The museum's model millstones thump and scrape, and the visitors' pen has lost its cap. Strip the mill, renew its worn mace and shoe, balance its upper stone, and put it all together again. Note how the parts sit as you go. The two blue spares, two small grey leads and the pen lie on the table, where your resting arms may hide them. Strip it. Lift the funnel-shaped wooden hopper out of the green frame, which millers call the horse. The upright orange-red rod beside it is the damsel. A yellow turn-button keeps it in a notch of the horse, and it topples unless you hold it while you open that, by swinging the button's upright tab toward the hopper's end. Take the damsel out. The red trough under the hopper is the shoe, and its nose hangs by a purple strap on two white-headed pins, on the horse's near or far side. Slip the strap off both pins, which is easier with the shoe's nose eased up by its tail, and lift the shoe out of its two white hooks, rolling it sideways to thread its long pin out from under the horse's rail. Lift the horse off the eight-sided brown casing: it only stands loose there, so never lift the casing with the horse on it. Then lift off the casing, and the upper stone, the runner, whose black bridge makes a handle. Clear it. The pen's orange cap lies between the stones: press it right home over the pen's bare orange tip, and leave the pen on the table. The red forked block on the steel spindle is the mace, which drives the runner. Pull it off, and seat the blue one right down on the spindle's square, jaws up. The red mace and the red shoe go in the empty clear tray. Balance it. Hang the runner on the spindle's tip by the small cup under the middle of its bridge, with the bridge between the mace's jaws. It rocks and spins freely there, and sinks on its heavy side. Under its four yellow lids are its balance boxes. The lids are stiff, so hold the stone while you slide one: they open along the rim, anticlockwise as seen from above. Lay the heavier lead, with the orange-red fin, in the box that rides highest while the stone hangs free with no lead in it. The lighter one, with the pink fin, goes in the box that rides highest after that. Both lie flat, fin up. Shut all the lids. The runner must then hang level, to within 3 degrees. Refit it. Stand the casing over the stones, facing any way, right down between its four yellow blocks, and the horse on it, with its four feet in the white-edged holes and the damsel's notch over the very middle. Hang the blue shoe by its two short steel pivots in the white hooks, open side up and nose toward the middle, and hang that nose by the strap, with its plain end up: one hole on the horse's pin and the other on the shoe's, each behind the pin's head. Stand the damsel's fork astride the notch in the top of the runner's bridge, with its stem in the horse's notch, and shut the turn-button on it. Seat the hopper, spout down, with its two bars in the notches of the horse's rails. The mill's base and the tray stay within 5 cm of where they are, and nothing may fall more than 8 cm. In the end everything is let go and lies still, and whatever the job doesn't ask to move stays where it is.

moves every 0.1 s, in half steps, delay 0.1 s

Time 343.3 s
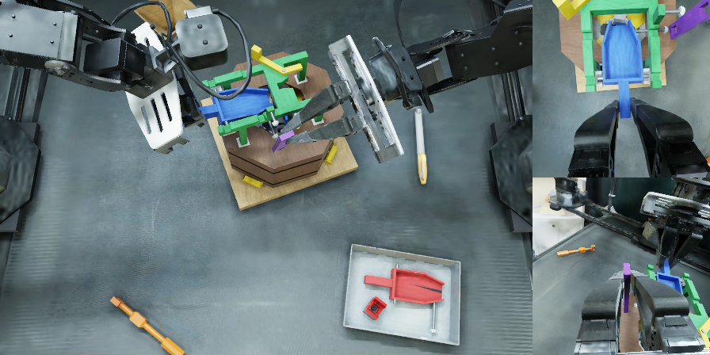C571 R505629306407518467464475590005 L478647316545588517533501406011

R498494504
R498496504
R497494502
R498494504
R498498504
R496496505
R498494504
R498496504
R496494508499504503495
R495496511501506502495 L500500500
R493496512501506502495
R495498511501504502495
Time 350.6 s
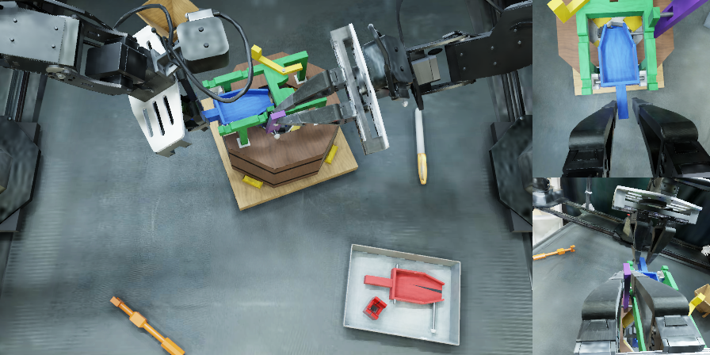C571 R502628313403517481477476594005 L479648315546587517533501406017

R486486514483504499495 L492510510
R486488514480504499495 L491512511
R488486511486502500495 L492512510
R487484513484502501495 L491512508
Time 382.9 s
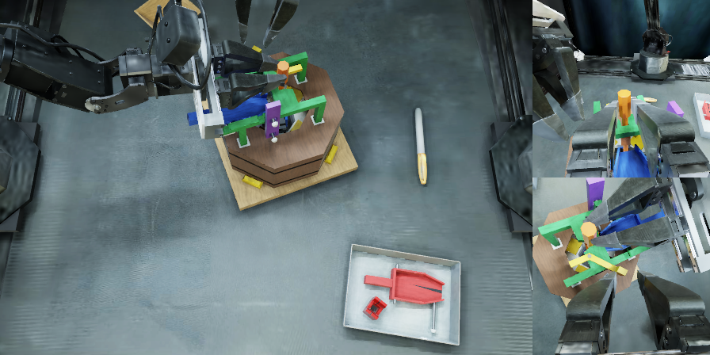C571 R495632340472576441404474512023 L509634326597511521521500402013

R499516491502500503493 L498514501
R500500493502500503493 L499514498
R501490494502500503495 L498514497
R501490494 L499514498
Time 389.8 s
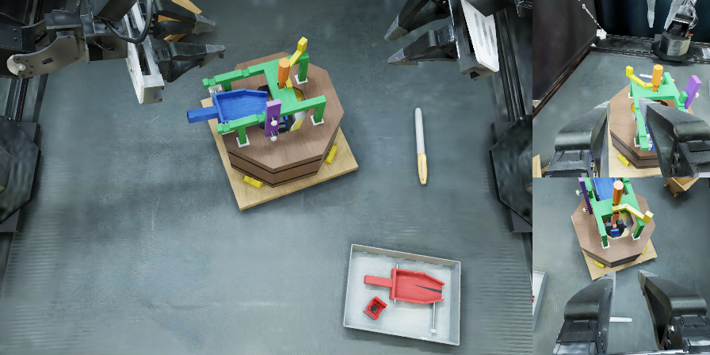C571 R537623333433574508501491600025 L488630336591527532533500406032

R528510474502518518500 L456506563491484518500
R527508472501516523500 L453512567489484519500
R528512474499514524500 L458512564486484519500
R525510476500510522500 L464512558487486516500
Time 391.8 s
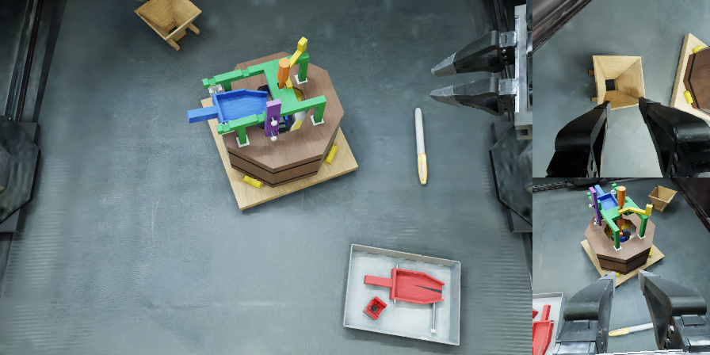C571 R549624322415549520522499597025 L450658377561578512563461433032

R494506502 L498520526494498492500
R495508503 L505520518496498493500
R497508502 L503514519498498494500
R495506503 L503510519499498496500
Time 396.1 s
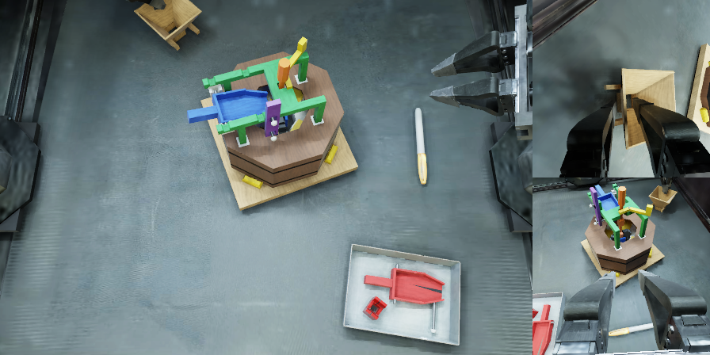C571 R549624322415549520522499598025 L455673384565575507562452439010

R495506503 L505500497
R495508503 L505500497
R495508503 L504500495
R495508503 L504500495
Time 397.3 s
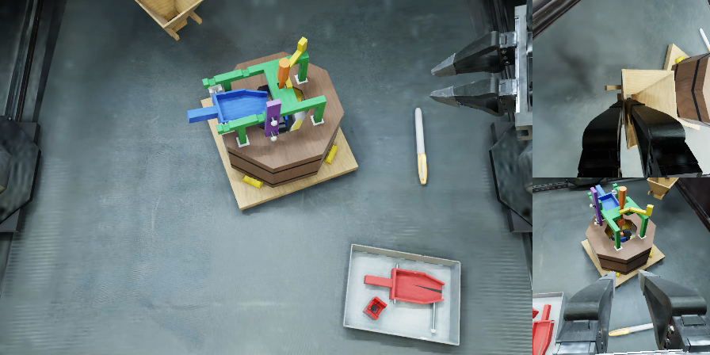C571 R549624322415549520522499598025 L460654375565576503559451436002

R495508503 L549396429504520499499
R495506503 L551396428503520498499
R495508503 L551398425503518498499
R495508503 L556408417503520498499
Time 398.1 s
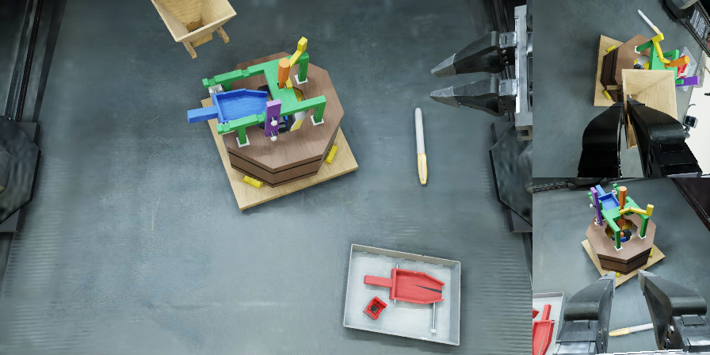C571 R549624322415549519522499598025 L476626348564576488543451424002

R495510503 L548468432503516498499
R495508503 L551470428502518499499
R495508503 L550472431502518499499
R495510503 L543498435502516499499
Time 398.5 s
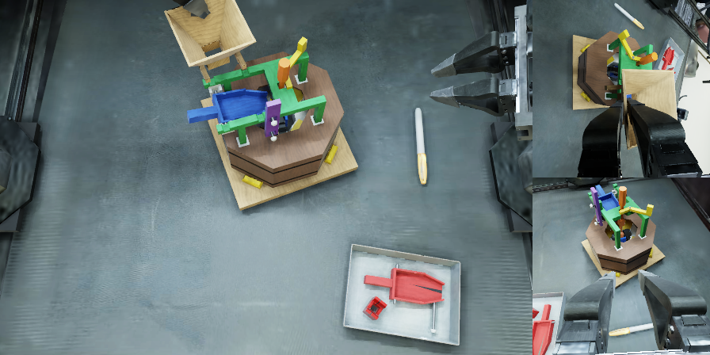C571 R549624322415549519522499598025 L483621336563576482535452420002

R495508503 L535518448502512499499
R495510503 L528528460500510500499
R495506503 L517524474
R495508503 L507526486
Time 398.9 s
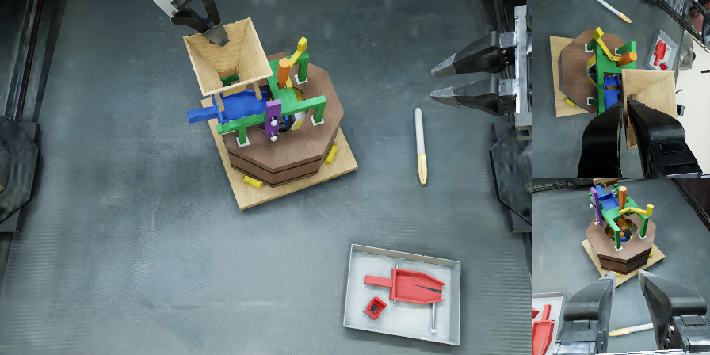C571 R549624322415549519522499598025 L488623327562576478529452417002

R495508503 L504530492
R495508503 L503530493
R495508503 L502526492
R495506503 L502524492
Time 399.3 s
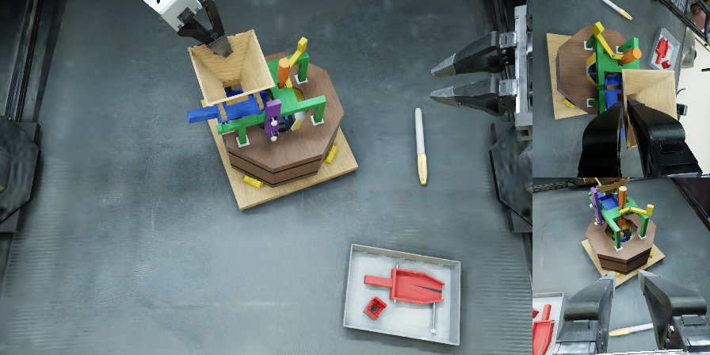C571 R549624322415549519522499598025 L489627327561576477529452417002

R495506503 L501522494
R495506503 L503522493
R495510503 L501522494
R495508503 L502518492
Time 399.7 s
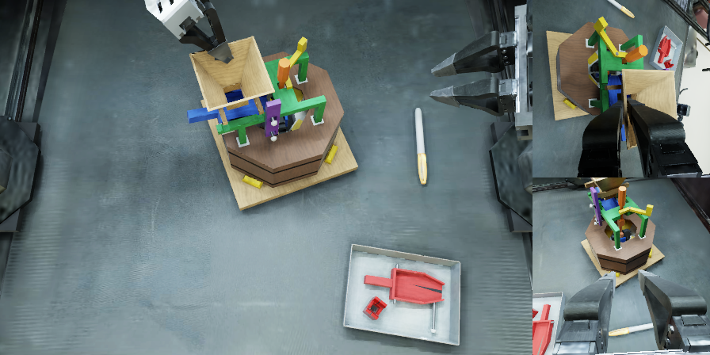C571 R549624322415549520522499598025 L489630327561576477529452417002

R495506503 L502512492
R495508503 L501506494
R495510503 L502506492
R494506502 L502506492
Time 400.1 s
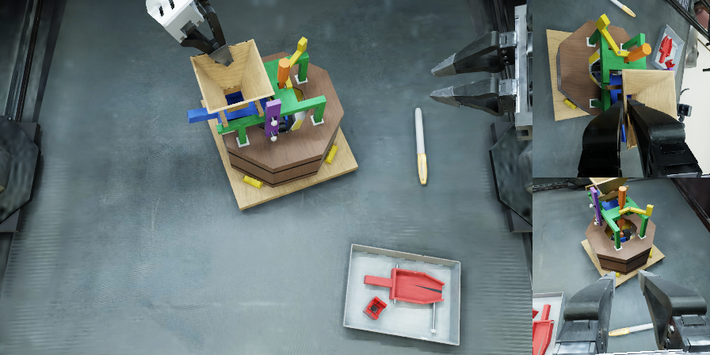C571 R549624322415549520522499598025 L489632327561576477529452417002

R494508502 L501506494
R495510503 L502504492
R496508501 L501504494
R496510501 L503504493
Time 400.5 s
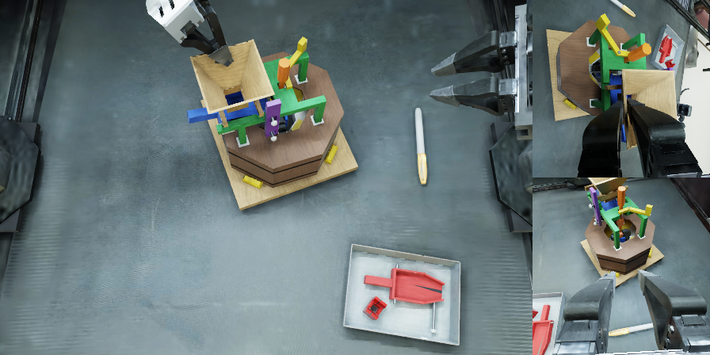C571 R549624322415549520522499597025 L489632327561576477529452417002

R494508502 L503504493
R496506501 L503502493
R494508502 L503502493
R496510501 L502502492
R496510501 L503504493
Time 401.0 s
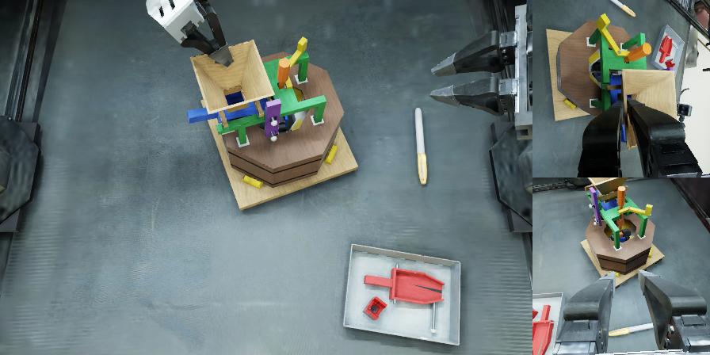C571 R549624322415549520522499597025 L489632327561576477529452417002

R494508502 L501504494
R494508502 L503502493
R494506502 L502502492
R495506503 L503504493
R496508501 L501504494
R494506502 L503502493
R495510503 L503504493
R494508502 L502502492
R494506502 L503504493
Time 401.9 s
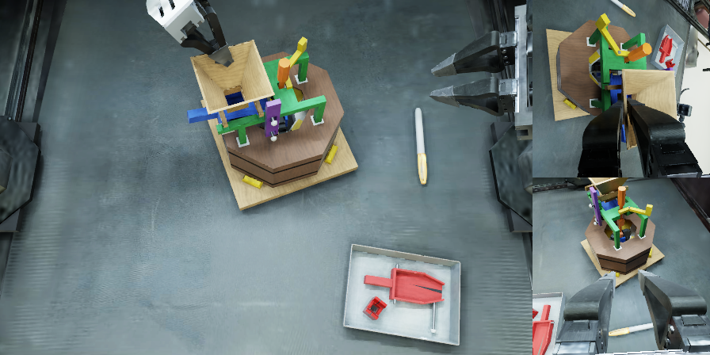C571 R549624322415549520522499597025 L489632327561576477529452417002

R495506503 L501504494
R495506503 L502502492
R494506502 L502502492
R495506503 L503502493
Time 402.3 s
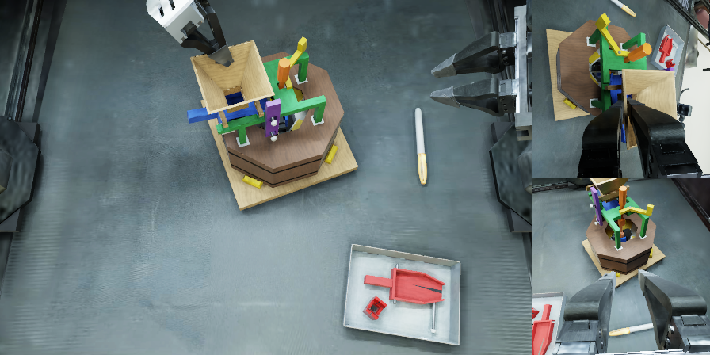C571 R549624322415549519522499598025 L489632327561576477529452417002

R495508503 L501504494
R495506503 L502508492
R495508503 L503512491
R495506503 L503518493
R495508503 L502518492502504499499
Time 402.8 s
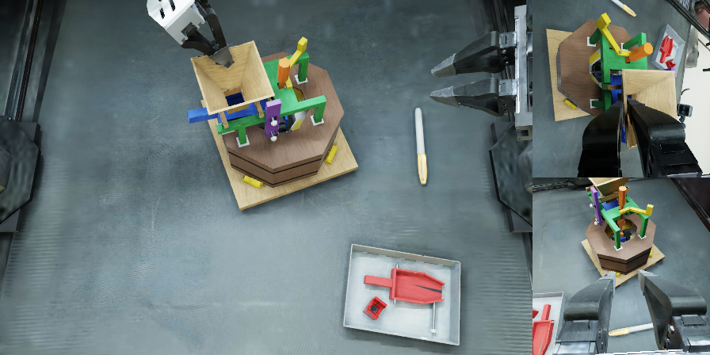C571 R549624322415549520522499598025 L489633327561576477529452417002

R495508503 L502518492
R495506503 L502520492
R495508503 L500516493
R495510503 L500514493
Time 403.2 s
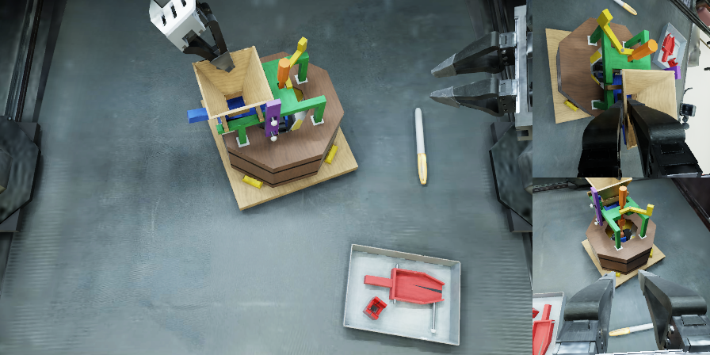C571 R549624322415549519522499598025 L489635326562575477527452416002

R495508503 L498518494
R495510503 L500514493
R495506503 L501510494
R495506503 L498510494
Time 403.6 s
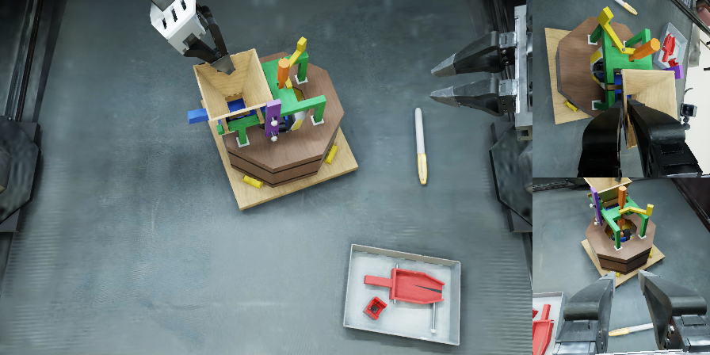C571 R549624322415549520522499598025 L489636326562575477527452417002

R495508503 L498510494
R495508503 L499510496
R494508502 L500510493
R495506503 L498510494
R495508503 L498510494
R495506503 L498510494
R495506503 L498510494
R495506503 L498510494
R495510503 L500510493
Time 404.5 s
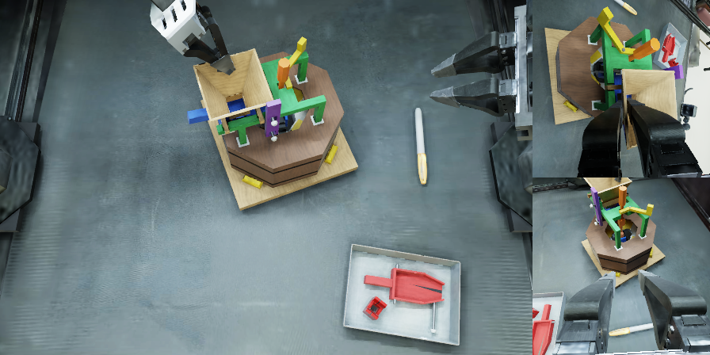C571 R549624322415549519522499598025 L489636326562575477527452417002

R495508503 L498510494
R495510503 L498510494
R495508503 L498510494
R495506503 L499510496
R495506503 L499510496
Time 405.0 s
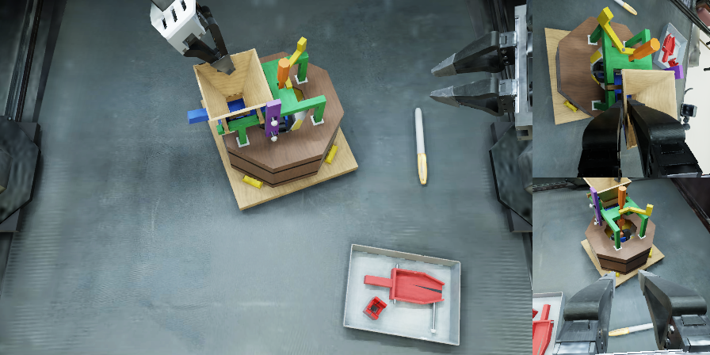C571 R549624322415549520522499598025 L489636326562575477527452417002

R495506503 L498510494
R495508503 L499510496
R495508503 L498510494
R495508503 L498510494
R495506503 L498510494
R495506503 L498510494
R495510503 L498510494
R494508502 L499510496
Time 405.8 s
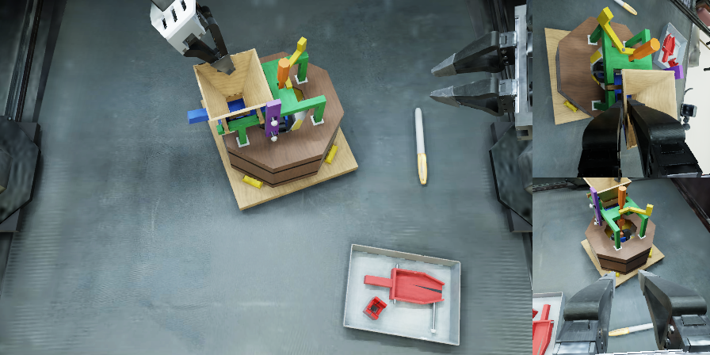C571 R549624322415549520522499598025 L489636326562575477527452417002

R495510503 L498510494499502503524
R495506503 L498510494499502503524
R495508503 L498510494499500503516
R495508503 L498506494
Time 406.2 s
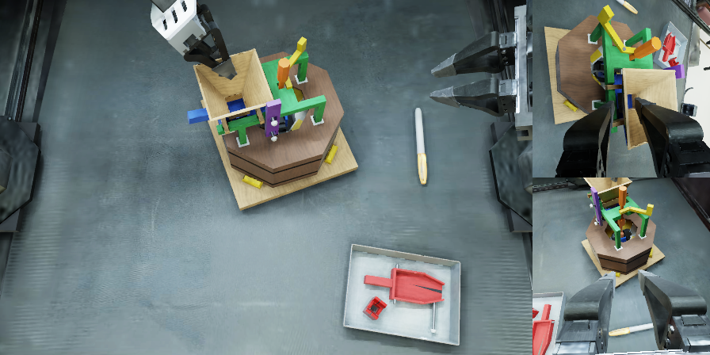C571 R549624322415549519522499598025 L489637326562575477527452417024

R495508503 L500508493
R495508503 L500506493
R495506503 L501506494
R495508503 L486480507
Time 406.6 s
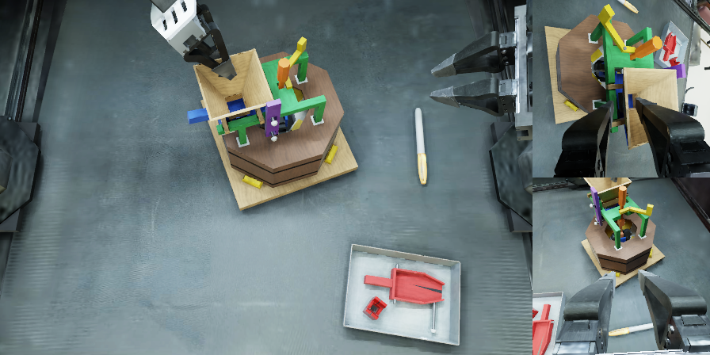C571 R549624322415549520522499598025 L489637326562575477527452416024

R495506503 L469452518500498500500
R494508502 L448440520
R496508501 L441440515
R495506503 L450460504
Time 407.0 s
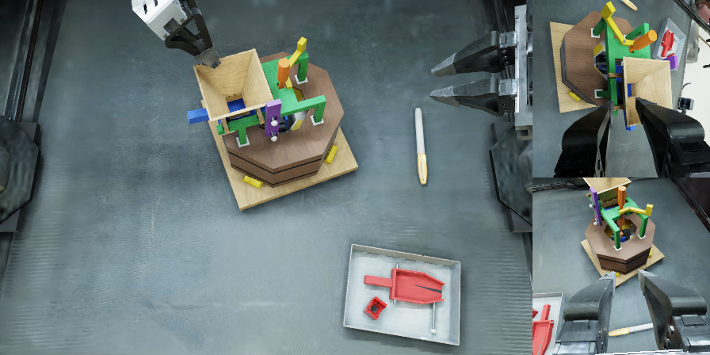C571 R549624322415549520522499597025 L483631328561576477528452417024

R496506501 L452480493
R494506502 L456490488
R495508503 L460494486
R495506503 L467494491
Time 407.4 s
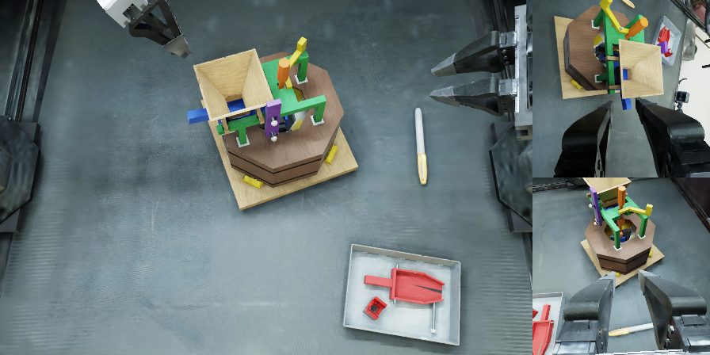C571 R549624322415549520522499598025 L475626327562575477528452417024

R495508503 L471498493
R495508503 L477500494
R495506503 L479500494
R495508503 L481500496
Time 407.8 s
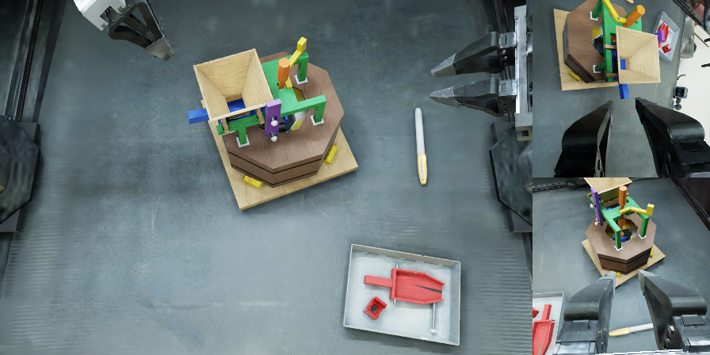C571 R549624322415549519522499598025 L470625326562575477528452417024

R495506503 L482500495
R495508503 L482500495
R495506503 L489502498
R494506502 L493504500
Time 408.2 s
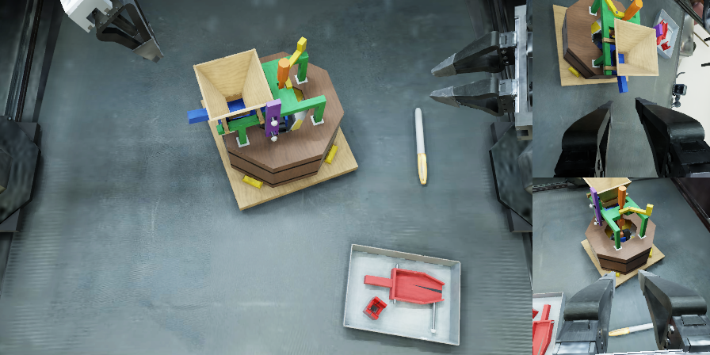C571 R549624322415549520522499598025 L468624325562575477528452417024

R495506503 L497506502
R495506503 L498504501
R495506503 L498506501
R495506503 L498504501
R495506503 L498504501
R495506503 L498506501
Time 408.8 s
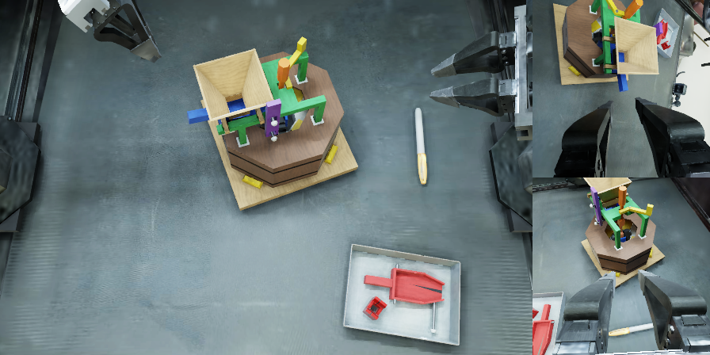C571 R549624322415549519522499598025 L467624325562575477528452417024

R497506502
R497506502
R495506503
R497508502
R497508502
R497506502
R495506503
R496508501
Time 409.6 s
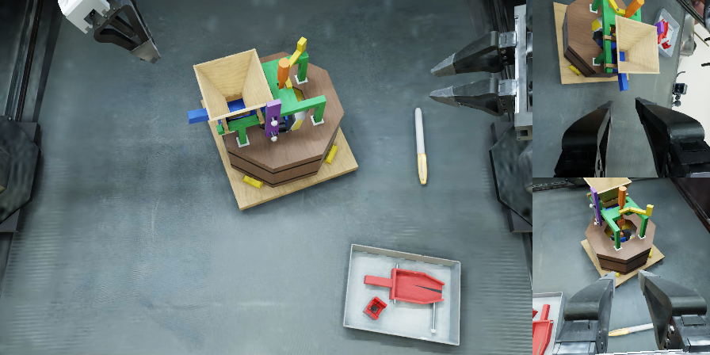C571 R549624322415549520522499598025 L467625325562575477528452417024

R497506502
R496508501
R496508501
R496508501
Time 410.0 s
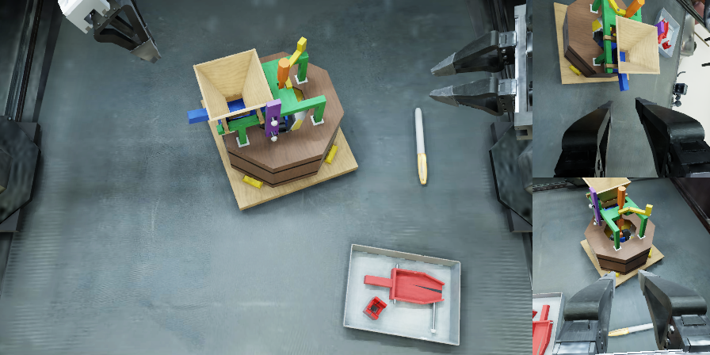C571 R549624322415549520522499597025 L467625325562575477528452417024

R496508501
R496508501
R496508501
R496508501
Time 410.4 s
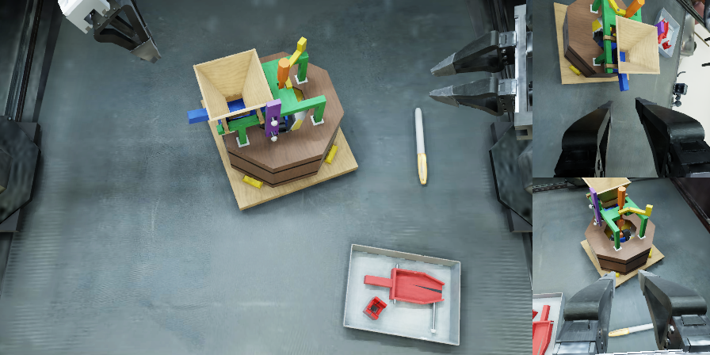C571 R549624322415549520522499597025 L467625325562575477528452417024

R496508501
R497508502
R496508501
R496508501
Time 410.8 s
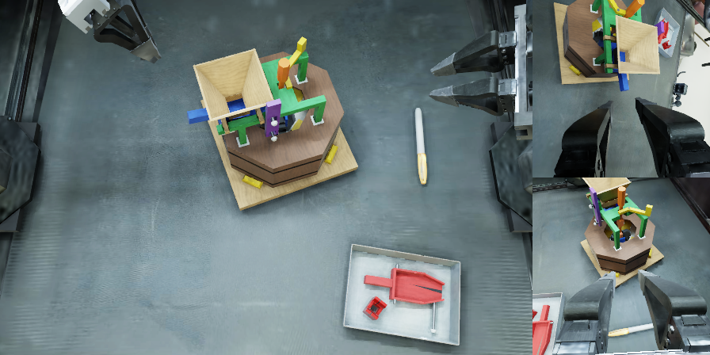C571 R549624322415549520522499598025 L467625325562575477528452417024

R496508501
R496508501
R496508501
R496508501
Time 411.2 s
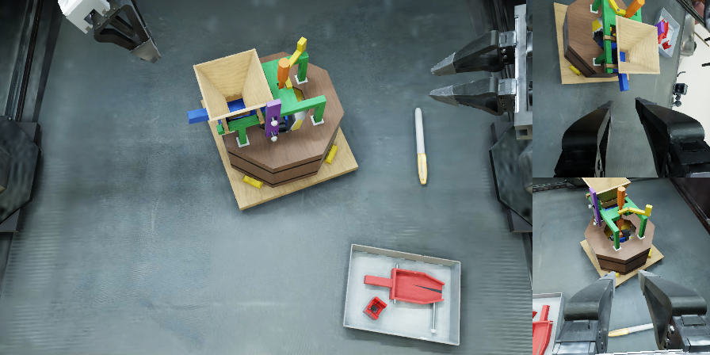C571 R549624322415549520522499597025 L467625325562575477528452417024

R496508501
R497508502
R496508501
R496506501
R496508501
R496508501
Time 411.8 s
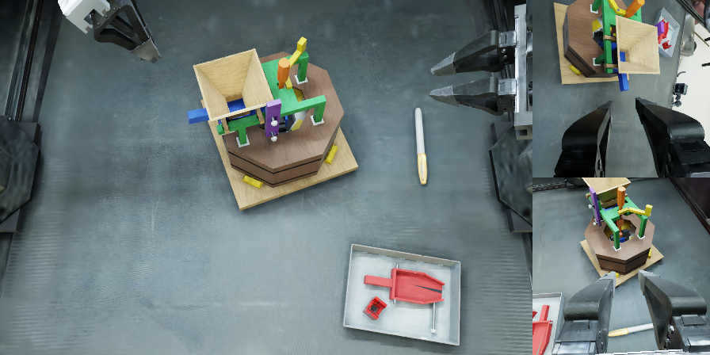C571 R549624322415549520522498597025 L467625325562575477528452417024

done
